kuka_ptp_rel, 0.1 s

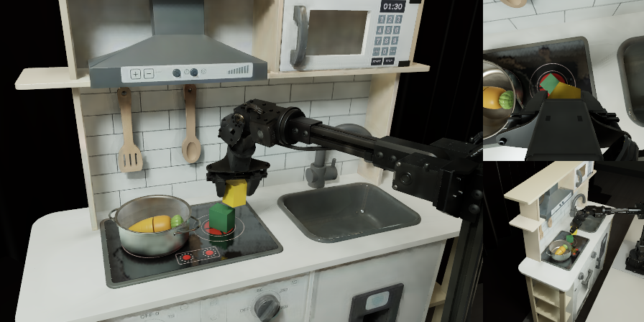R joints 19 3 -1 -14 66 34, 361 87 148, 42 -7 -91, -20 -98 -2, 38. Camera -185 330 451, 83 -39 -39, -41 -91 3

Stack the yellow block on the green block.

PTP_REL {A1 0.16, A2 0.75, A3 -0.71, A4 -0.08, A5 0.09, A6 0.16}
GRIP(0.0)
